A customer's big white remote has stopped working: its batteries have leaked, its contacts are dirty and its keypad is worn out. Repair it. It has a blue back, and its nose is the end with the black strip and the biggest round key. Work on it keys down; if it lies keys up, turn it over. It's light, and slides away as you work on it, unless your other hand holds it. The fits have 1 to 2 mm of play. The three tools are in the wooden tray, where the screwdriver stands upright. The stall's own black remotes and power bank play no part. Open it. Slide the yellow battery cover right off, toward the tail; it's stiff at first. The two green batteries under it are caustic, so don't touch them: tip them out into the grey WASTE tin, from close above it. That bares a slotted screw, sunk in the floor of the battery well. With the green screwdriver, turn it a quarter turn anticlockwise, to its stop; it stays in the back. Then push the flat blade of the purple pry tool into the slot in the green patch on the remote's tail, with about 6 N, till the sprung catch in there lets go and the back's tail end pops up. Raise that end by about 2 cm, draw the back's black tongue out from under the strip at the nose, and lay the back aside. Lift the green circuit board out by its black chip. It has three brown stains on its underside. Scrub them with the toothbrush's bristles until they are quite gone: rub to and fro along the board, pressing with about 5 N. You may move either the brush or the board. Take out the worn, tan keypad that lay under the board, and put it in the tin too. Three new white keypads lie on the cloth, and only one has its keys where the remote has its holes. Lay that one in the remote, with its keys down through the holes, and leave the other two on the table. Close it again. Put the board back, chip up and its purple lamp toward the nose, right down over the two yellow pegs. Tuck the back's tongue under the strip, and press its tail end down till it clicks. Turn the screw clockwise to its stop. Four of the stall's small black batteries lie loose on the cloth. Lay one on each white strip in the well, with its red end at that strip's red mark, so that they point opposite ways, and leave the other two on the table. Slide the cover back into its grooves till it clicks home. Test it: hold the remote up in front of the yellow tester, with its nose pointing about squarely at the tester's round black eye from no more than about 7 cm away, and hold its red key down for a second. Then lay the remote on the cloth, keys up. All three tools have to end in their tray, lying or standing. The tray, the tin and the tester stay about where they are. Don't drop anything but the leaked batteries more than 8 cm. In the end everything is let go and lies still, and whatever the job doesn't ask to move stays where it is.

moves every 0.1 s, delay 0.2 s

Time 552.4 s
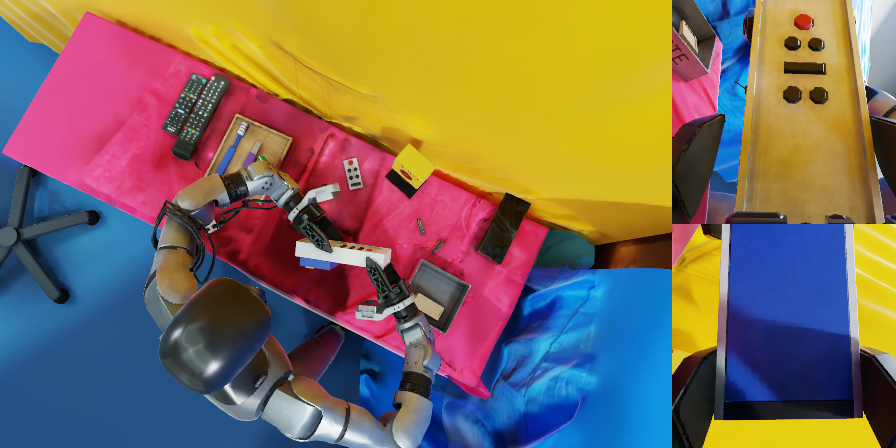C582 R518740268449495586470408477066e527719191 L502746269568495427470407478081e433728289

L501499496
L501499497
L501499497
L501499497
L501499497
L501499497
L501498497
L501498497
L500499498
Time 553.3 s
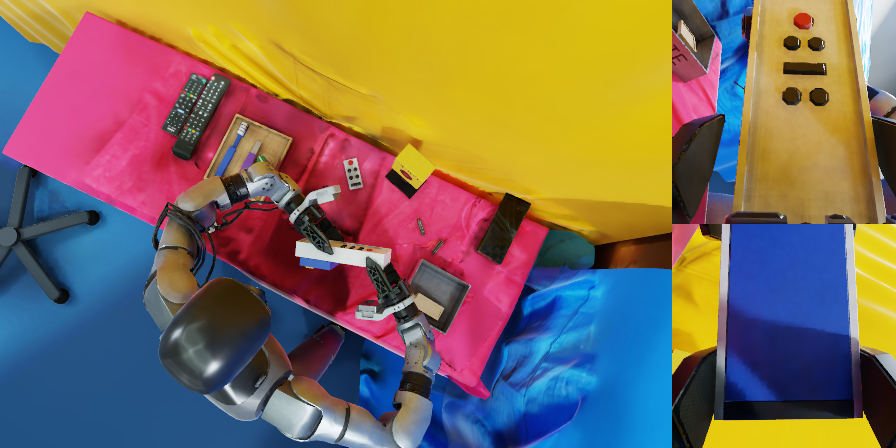C582 R518740268449495586470408477066e527719191 L502745269568496427470407478081e433730289

L500499498
L500499498
L500499498
L500499498
L500499498
L500499498
L500499498
L500499498
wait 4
